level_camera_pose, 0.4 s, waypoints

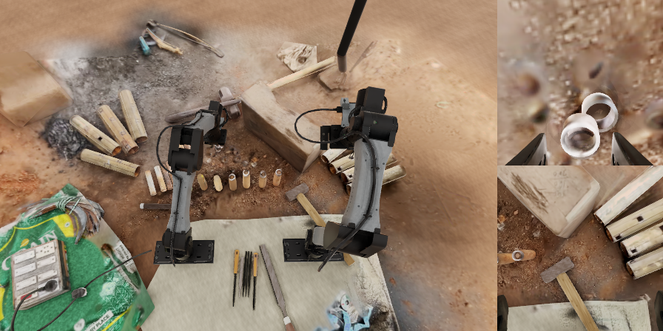R 272 662 430, 1 89 45, 100 0 -2, 98. L -152 1026 655, 1 99 16, 100 0 -9, 43. Camera 1064, 0 89 46, 100 0 0
R568665358501589545600500498098 L462756414501599516600500491043

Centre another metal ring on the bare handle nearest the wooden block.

L462758414501599516600501491042
